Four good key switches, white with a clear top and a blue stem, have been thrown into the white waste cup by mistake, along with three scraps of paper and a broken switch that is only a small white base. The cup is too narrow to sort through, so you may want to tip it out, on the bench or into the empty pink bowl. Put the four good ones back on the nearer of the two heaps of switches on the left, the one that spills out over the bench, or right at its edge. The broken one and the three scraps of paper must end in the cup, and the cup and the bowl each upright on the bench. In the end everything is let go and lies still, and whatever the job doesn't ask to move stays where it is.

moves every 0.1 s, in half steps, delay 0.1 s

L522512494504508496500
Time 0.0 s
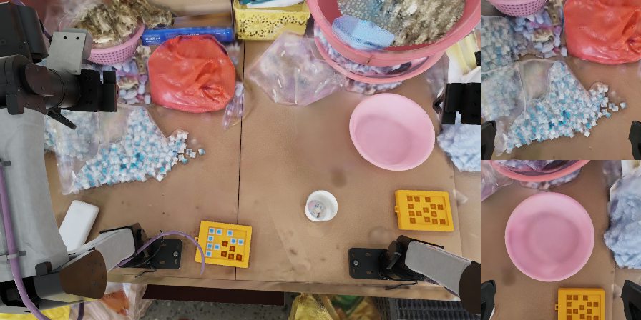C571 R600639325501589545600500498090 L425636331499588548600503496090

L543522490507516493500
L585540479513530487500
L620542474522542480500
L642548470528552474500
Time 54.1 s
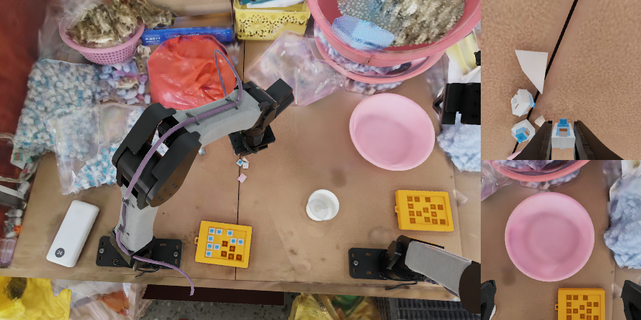C571 R600639325501589545600500498090 L501701327498600499594502534014

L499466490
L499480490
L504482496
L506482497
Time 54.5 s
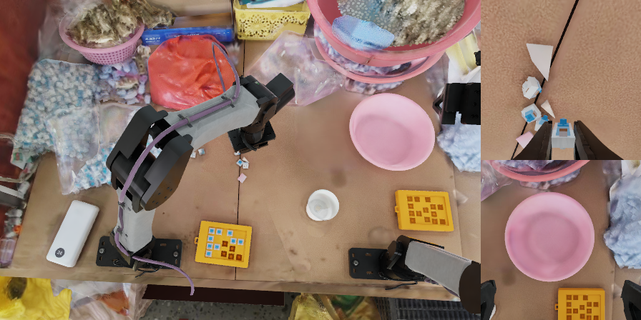C571 R600639325501589545600500498090 L500699326497600498594504534014

L508482497
L508482497
L508480497
L508482497
L508482497
L508482499
L508482499
L484482501500498496500
L460480501
L414480505500492496500
L382478508501490494500
L361478514503490494500
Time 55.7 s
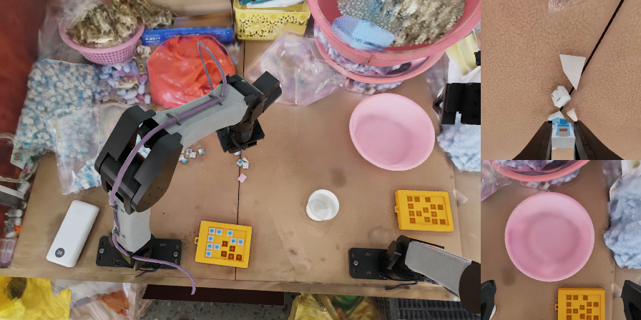C571 R600639325501589545600500498090 L487699326496600496592506539014

L353480519505492492500
L353484519505494494500
L353488519505496494500
L353490519503498494500
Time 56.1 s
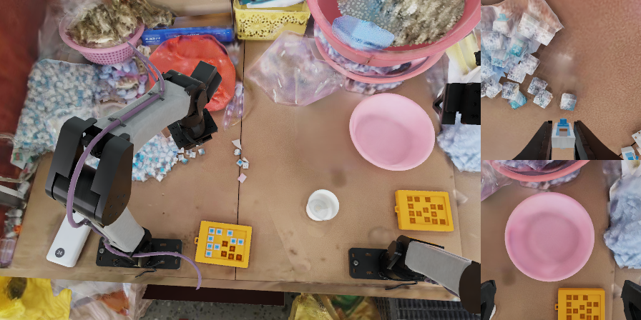C571 R600639325501589545600500498090 L460697328497600495587505549014

L351490519504500496500
L353492519506502496500
L355492516506502496500
L385506514506506497500
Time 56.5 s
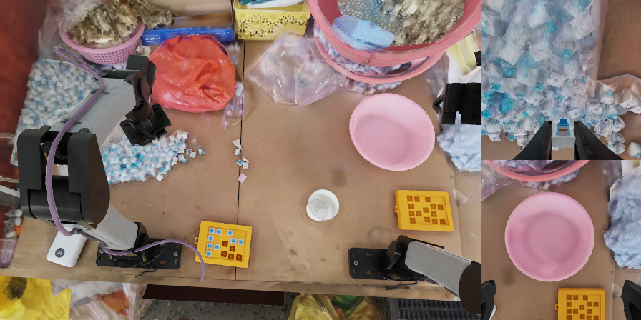C571 R600639325501589545600500498090 L433697330499600495583504556014

L411518514506508497500
L451536516506510497500
L477554512502510498500
L493544509502508498500
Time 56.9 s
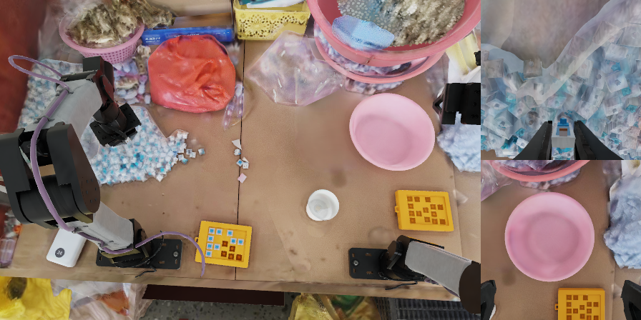C571 R600639325501589545600500498090 L421701331499600496583503556014

L499524510502506498500
L499506514506504497500
L501502512
L503502510
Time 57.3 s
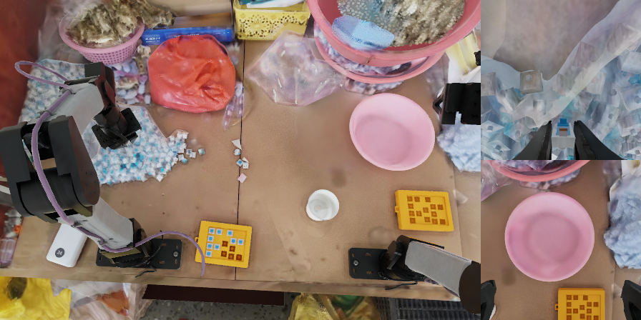C571 R600639325501589545600500498090 L420704331499600496584503554014

L505502508
L504502506
L504502506
L504502506
L504502506
L504502506
L504502506
L504502506
L504502506
L502502504
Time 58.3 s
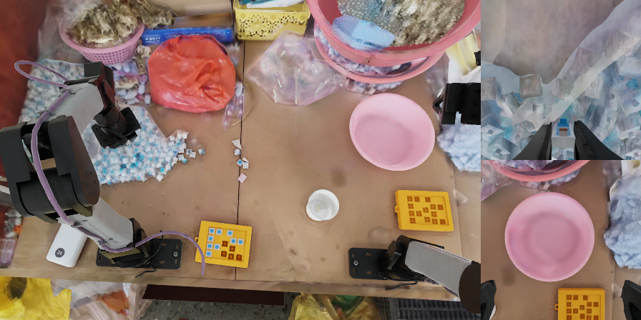C571 R600639325501589545600500498090 L420704332499600497584502553014

hold
hold
hold
hold
L500500502500500500514
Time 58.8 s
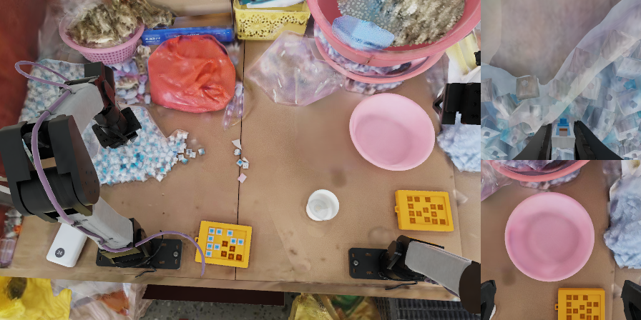C571 R600639325501589545600500498090 L420704332500600497585502553014

L500500502500500500512
L500498502500500500507
hold
hold
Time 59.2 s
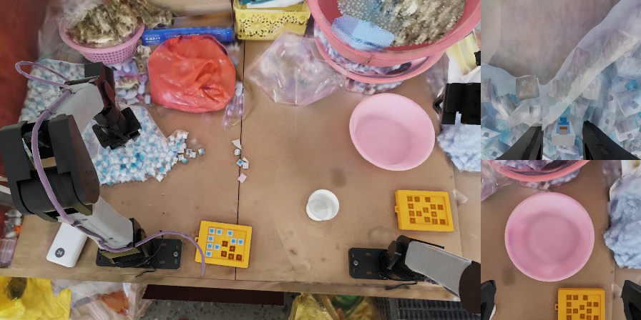C571 R600639325501589545600500498090 L420704332500600497585502553026

hold
L500468502
L500440502
L522420500
L546408494
L583430483502492500500
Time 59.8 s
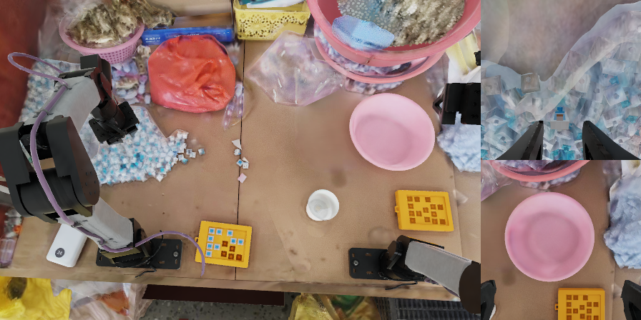C571 R600639325501589545600500498090 L422697333500600498585502553026

L613458478502486498500
L638484472503472494500
L652498471507458489500
L660502472511448487500
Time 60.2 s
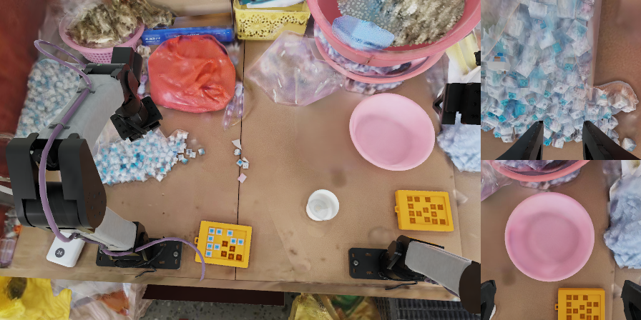C571 R600639325501589545600500498090 L442693331501600499583500556026

L663498484517442485500
L662498492519436484500
L662498494521434484500
L654504495519432482505
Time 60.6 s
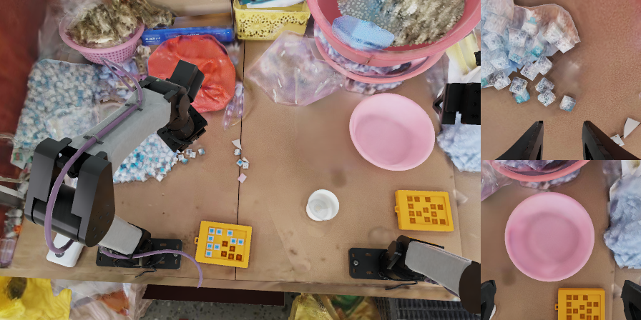C571 R600639325501589545600500498090 L470694327508599507570490571026

L644512498519432484505
L605524507515444489500
L573528512513458493500
L536516517512472495500
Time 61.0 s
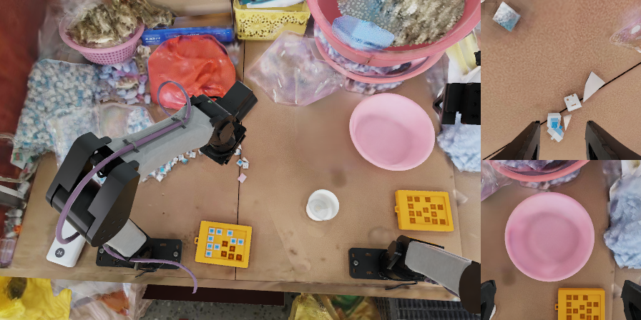C571 R600639325501589545600500498090 L490698323511599513553484583030

L514506519510480497500
L505498514508488499500
L503498508506492501500
L500498504504496502500
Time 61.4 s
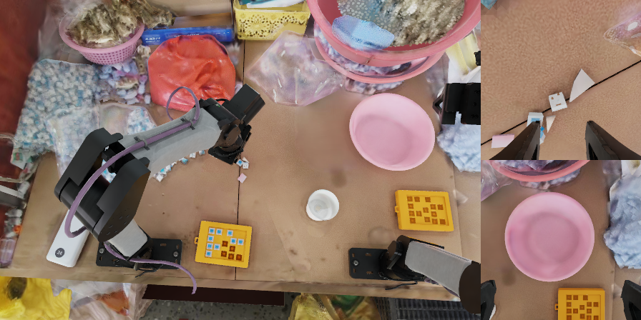C571 R600639325501589545600500498090 L492699326512598516546481587030

hold
hold
L502516500
L504534498
L502548496
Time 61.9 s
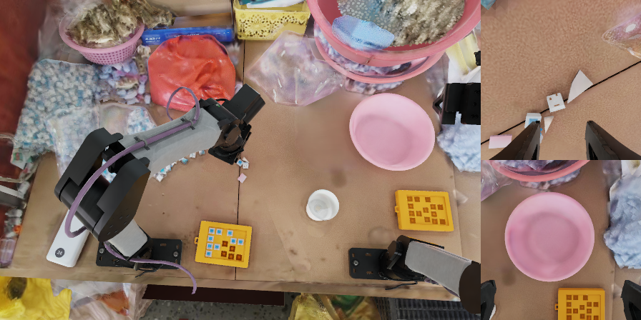C571 R600639325501589545600500498090 L492700326512598517545479587030

L499554494
L498544496
L500536500
L502528500
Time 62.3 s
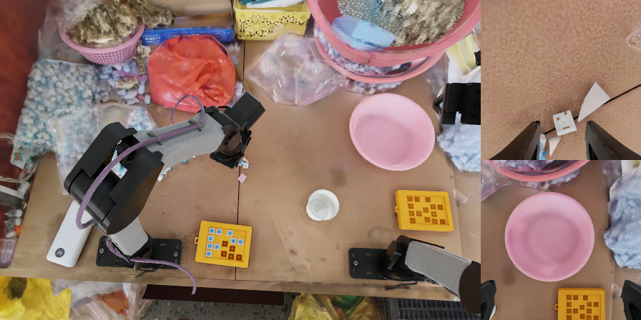C571 R600639325501589545600500498090 L492707325512598516545480587030

L500526498
L500518496
L498512496
L495512492500498504495
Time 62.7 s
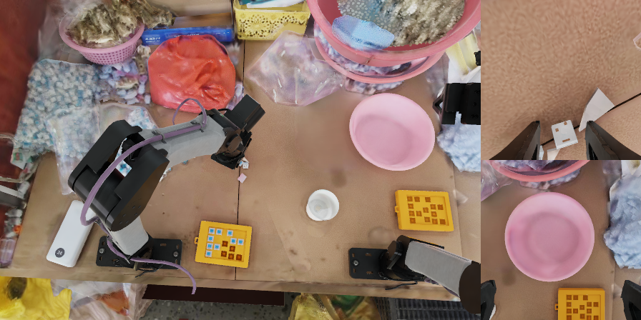C571 R600639325501589545600500498090 L492709326512598517545480587030

L495512492500498504495
L495512492500498504492
L493512493500500504492
L493512491500500504492
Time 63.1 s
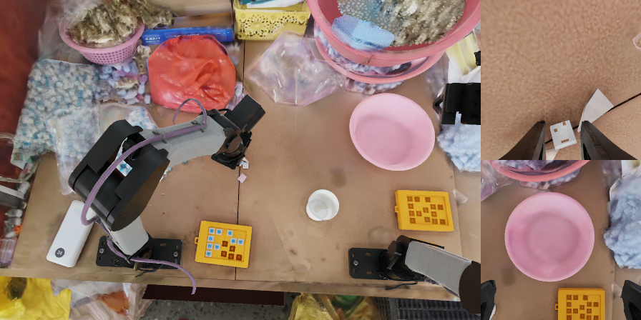C571 R600639325501589545600500498090 L492709326512598517545479587020

L493510493500500504492
L493510493500500504492
L493510493500500504493
L493510493498500504495
